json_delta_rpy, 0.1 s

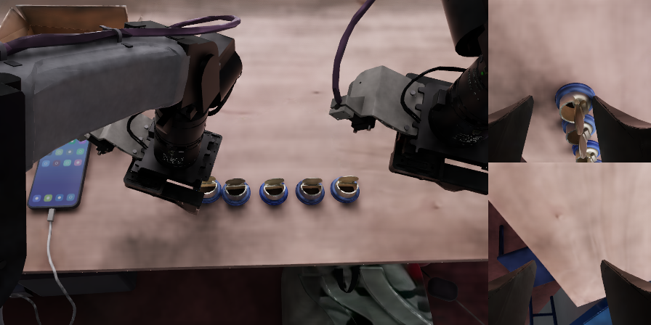R 312 -238 138, 23 -2 -97, 94 -25 22, 66. L 325 83 22, 1 21 -98, 98 -21 -4, 61. Camera 58 5 544, 52 1 -86, 2 -100 0

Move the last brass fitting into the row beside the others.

{"left": {"position": {"x": 1.6, "y": -1.0, "z": 9.8}, "rotation": {"roll": -0.7, "pitch": -1.4, "yaw": 0.0}, "grip": 0.76}}
